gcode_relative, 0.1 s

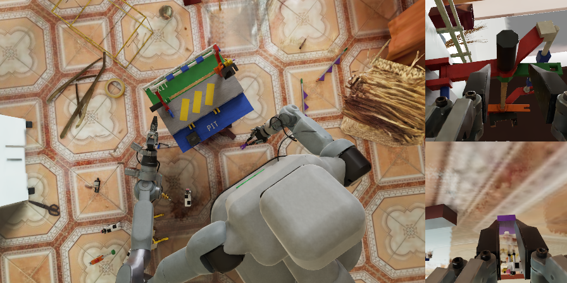R 176 -101 38, -3 71 -70, -100 -3 1, 15. L 476 198 412, 74 -67 11, -14 0 99, 34. Camera 223 91 1533, 4 -3 -100, -56 -83 0

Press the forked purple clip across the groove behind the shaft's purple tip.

T1 G91 G1 X0.8 Y0.2 Z2.6 A0.0 B0.0 C0.0 S0.0
T2 G91 G1 X0.0 Y0.0 Z0.0 A0.0 B0.0 C0.0 S34.9
